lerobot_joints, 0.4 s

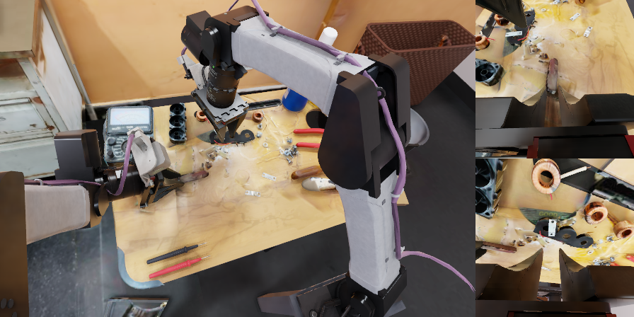R joints 20 132 115 -70 1 2, 397 -85 45, 4 -1 -100, 32 -95 2, 25. L joints -7 111 42 20 69 47, 322 39 18, 11 -96 -27, -99 -12 0, 19. Camera 92 72 554, 40 -28 -87, -30 -94 16
{"right_j1.pos": 20.4, "right_j2.pos": 132.5, "right_j3.pos": 114.9, "right_j4.pos": -70.4, "right_j5.pos": 1.5, "right_j6.pos": 2.0, "right_grip.pos": 29, "left_j1.pos": -7.4, "left_j2.pos": 110.9, "left_j3.pos": 41.9, "left_j4.pos": 19.9, "left_j5.pos": 69.2, "left_j6.pos": 47.2, "left_grip.pos": 22}

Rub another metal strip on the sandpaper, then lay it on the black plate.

{"right_j1.pos": 26.8, "right_j2.pos": 110.9, "right_j3.pos": 83.4, "right_j4.pos": -64.3, "right_j5.pos": 2.4, "right_j6.pos": -28.3, "right_grip.pos": 30, "left_j1.pos": -7.7, "left_j2.pos": 111.0, "left_j3.pos": 42.0, "left_j4.pos": 19.6, "left_j5.pos": 68.4, "left_j6.pos": 47.1, "left_grip.pos": 9}
